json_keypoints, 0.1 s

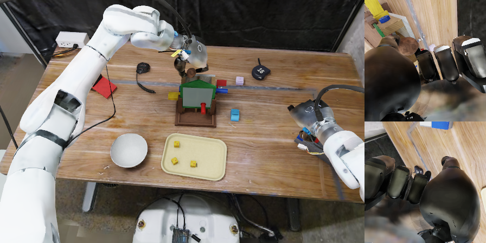R 438 -325 239, 28 -22 -93, -96 -15 -26, 34, tips 3 -135 244, 3 -179 244, 13 -139 144, 30 -147 140, 45 -146 122. L 641 15 233, 30 17 -94, 48 -88 0, 32, tips -40 138 239, -41 180 239, -17 145 149, 0 151 138, 18 158 128. Camera 38 19 900, 52 2 -86, 4 -100 0
{"right": {"points": [403.7, -298.3, 350.7, 463.7, -320.7, 245.6, 411.8, -328.7, 231.7], "thumb": [2.8, -135.2, 244.0], "index": [3.3, -178.6, 244.1], "middle": [12.8, -139.4, 143.8], "ring": [29.6, -146.9, 139.5], "little": [45.4, -145.9, 122.3]}, "left": {"points": [605.2, -4.7, 345.7, 653.9, -7.5, 233.1, 628.9, 38.3, 233.2], "thumb": [-40.3, 138.1, 238.7], "index": [-41.3, 180.4, 239.1], "middle": [-16.8, 145.1, 148.8], "ring": [-0.3, 151.4, 137.6], "little": [18.2, 157.9, 127.7]}}

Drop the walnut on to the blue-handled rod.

{"right": {"points": [403.9, -298.5, 350.8, 464.7, -320.7, 246.0, 411.2, -328.9, 231.6], "thumb": [2.9, -135.5, 243.9], "index": [3.5, -178.1, 243.9], "little": [45.3, -146.0, 122.2]}, "left": {"points": [605.6, -4.8, 337.9, 646.2, 6.4, 225.1, 636.6, 24.0, 225.2], "thumb": [-40.3, 138.0, 238.6], "index": [-41.2, 180.2, 239.0], "little": [18.1, 158.0, 127.6]}}
